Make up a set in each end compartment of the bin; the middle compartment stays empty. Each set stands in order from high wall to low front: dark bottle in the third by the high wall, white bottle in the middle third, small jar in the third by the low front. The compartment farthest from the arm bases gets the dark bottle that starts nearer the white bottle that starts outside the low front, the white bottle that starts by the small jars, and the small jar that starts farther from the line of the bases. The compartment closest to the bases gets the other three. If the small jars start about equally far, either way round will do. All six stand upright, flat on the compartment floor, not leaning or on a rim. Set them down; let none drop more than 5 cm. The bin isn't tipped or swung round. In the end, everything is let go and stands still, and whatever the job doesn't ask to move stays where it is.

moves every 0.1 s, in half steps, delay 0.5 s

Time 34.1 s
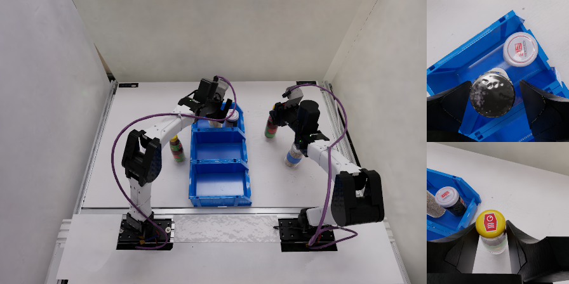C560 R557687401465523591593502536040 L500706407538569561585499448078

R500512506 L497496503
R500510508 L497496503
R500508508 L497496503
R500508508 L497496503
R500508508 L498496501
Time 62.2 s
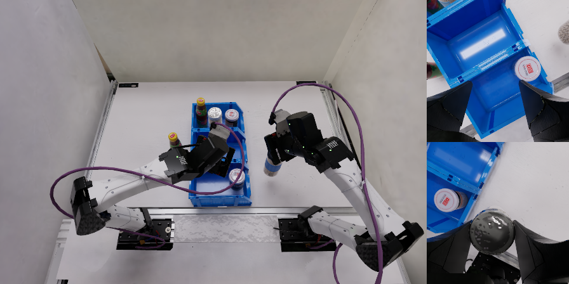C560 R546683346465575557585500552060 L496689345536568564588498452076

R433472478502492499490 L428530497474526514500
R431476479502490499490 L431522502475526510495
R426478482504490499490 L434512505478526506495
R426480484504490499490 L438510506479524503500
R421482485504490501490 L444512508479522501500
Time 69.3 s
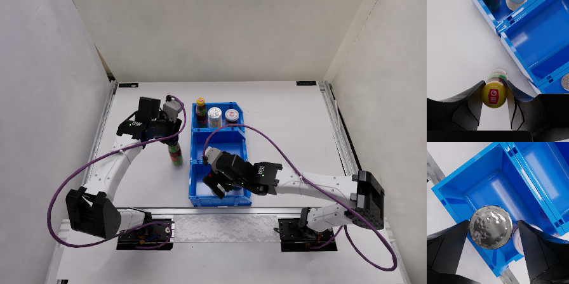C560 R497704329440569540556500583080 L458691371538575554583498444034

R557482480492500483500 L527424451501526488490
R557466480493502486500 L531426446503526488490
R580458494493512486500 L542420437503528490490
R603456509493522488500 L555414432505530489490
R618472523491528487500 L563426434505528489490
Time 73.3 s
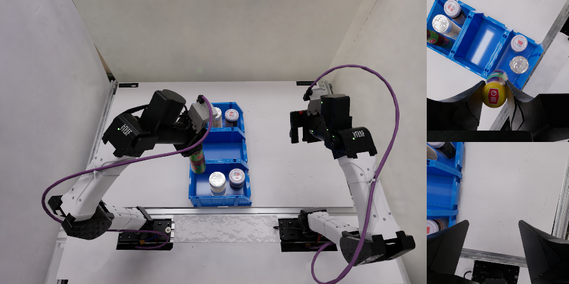C560 R571671360490568573599499515080 L487654340561569538551503414034

R499526489485496500500 L511490499500504492490
R499526489485496500500 L511490499500504494490
R501524490487498501500 L511490499500504494490
R501520490489498501500 L510490501502502494490
R501518490491498502500 L510490503502502494490
R501518490491498502500 L510490503502502494490
R500518492491498502500 L510490503502502494490
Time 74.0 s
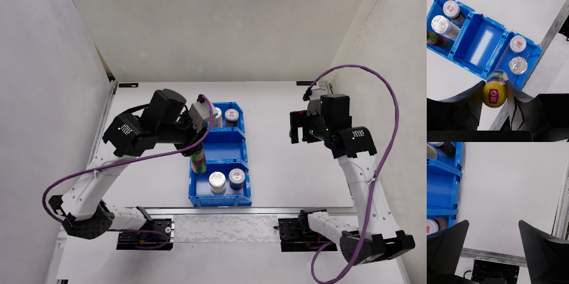C560 R571672360490569571599499516080 L487654340562569537550502414034

R500518492491498502500 L508490502502502494490
R500518492491498502500 L508490502502502494490
R501518490491498502500 L508490502502502494490
R501518490491498502500 L508492502
R500518492491498502500 L508492502
R498516491492498500500 L508492502
R500516492492498500500 L506494502
R500516492492498500500 L504494501
R500516494492498500500 L504494501
R500516494492498500500 L504494501
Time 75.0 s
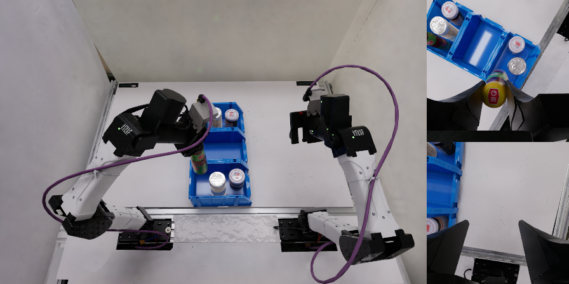C560 R571672360489570571599499516080 L488654340563568537550501413034

R500514494494498500500 L503506503
R500514494494498500500 L502516507502502499490
R500514494494498500500 L502532509
R500514494494498500500 L498546508501502502490
R500514494494498500500 L496554507
R500514494494498500500 L495552509
R499514496494500500500 L495550509504502501490
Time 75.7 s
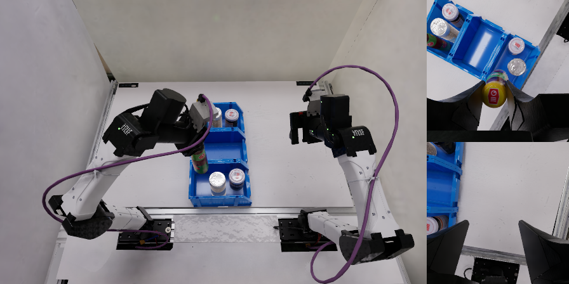C560 R571672359489570570599499516080 L488654340564568537550501413034

R499512496 L497546510
R501512498 L498544508
R501510498 L498544508
R500510500 L498544506
R500510500 L498544506
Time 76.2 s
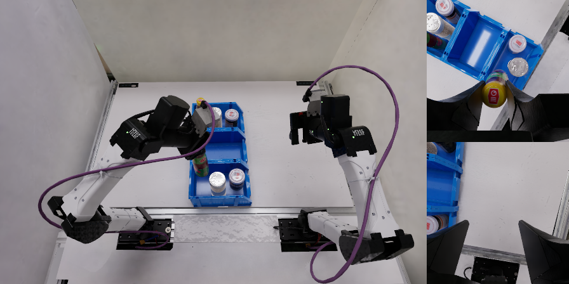C560 R571673359488571570599500517080 L488663341562570536550500413034

R500510500 L498544506
R501510498 L498546506
R501508498 L497548503
R501510498 L497546503
R501510498 L497546503
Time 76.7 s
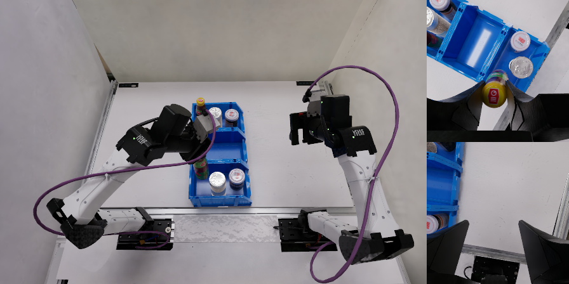C560 R571673359488571569599500517080 L488671341562570536550501413034

R500508500 L499546504
R500508500 L499546504
R501510498 L497548503502502499490
R501510498 L495544503
R500508500 L496542501
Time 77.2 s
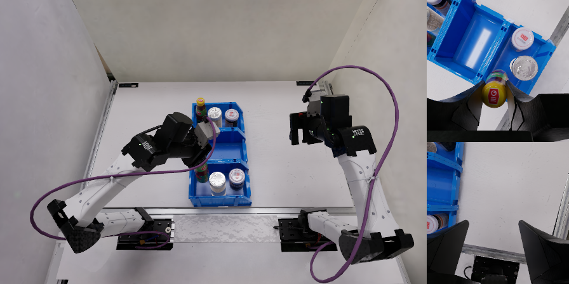C560 R571673359488571569599500517080 L488680341562570536550501413034

R500508500 L494536500502502501490
R501508498 L492534498499502502490
R501508498 L486538492496502507490
R501508498 L479546486491502512490
R500508500 L476548483490502514526
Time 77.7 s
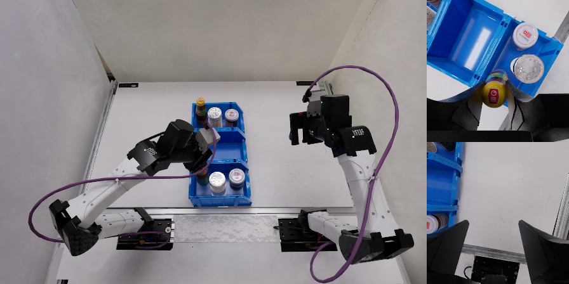C560 R571673359488571569599500517080 L488688341562570536550500413034

R500508500 L474546483488502513526
R500508500 L474546483488502515525
R500508500 L468552479485502517500
R500508500 L450538462481502524500
R500508500 L433518447476502527500
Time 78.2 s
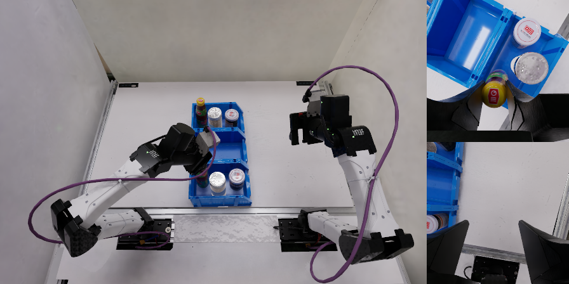C560 R571673359488571569599500517080 L488692341561571535550500413034

R501508498 L425486439477502525500
R501506498 L423456438482502520500
R501506498 L416458428486502515500
L409476416486502515500
L416496420488502513500
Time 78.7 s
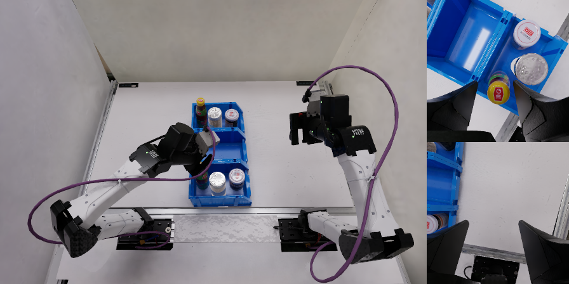C560 R571673359488572569599500517080 L487691340561571535550500413059

L431500432489502511500
L452518454488502513500
L465534470485502517500
L473550478482502522500
L474554481480502522500
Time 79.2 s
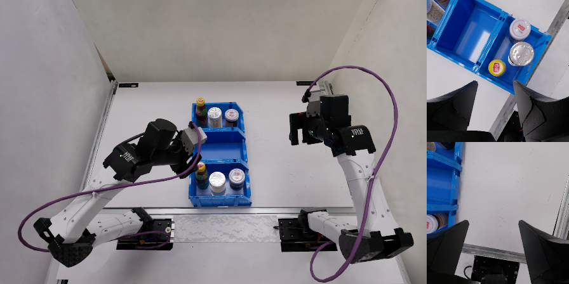C560 R571674359488572568599500517080 L478673332565566538550501414059

L476552481480502522500
L476552481482502522500
L478550482482502522500
L478550482482500520500
L477550484482500520500
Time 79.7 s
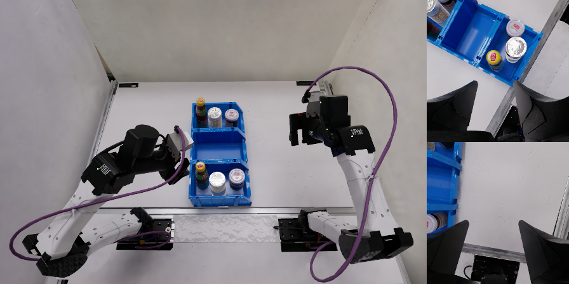C560 R571674359488573568599500517080 L474669329567562540550502413059

L477550484482500520500
L477550484482500520500
L478550482482502520500
L478550482482502520500
L479548484482502520500
L479544484485500519500
L481542485485500517500
L481540485485500517500
L481540485485500517500
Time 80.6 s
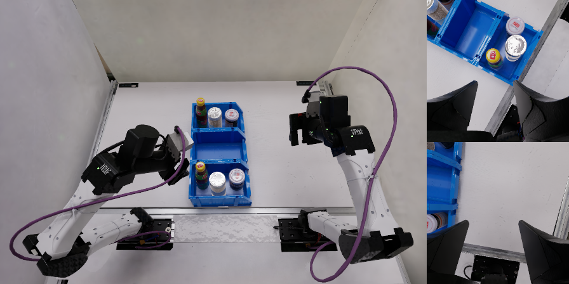C560 R571674359488573568599500517080 L474669328567563539550501413059

L481540485486500515500
L481538487486500515500
L481538487486500515500
L481540485486500515500
L481538485486500515500
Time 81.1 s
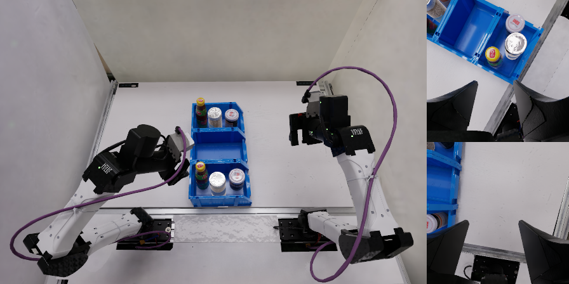C560 R571674359488573568599500517080 L474670328566564539550501413059

L481540485486500515500
L481540485486500515500
L481538485486502515500
L481538485486500515500
L481540485486500515500
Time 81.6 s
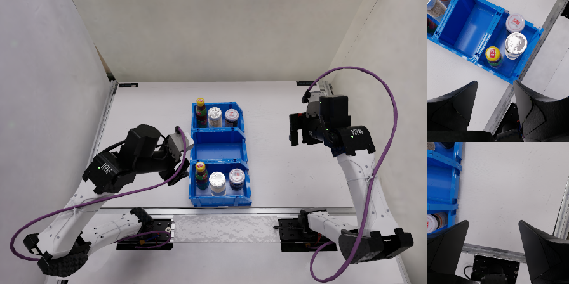C560 R571674358488572568599500517080 L474670328566564539550501413059

L481538485488500515500
L481538485488500515500
L481540485485502517500
L481540485486500515500
L481538485486500515500
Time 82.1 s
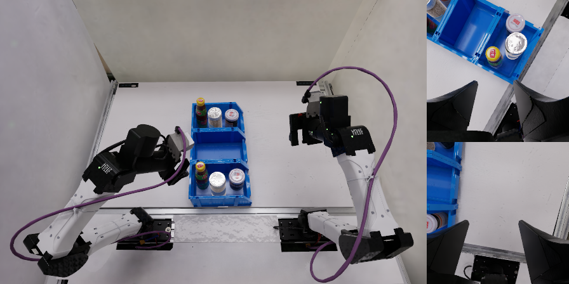C560 R571674358488572568599500517080 L474670328566564539550501413059

L483538485486500515500
L481538485486500515500
done
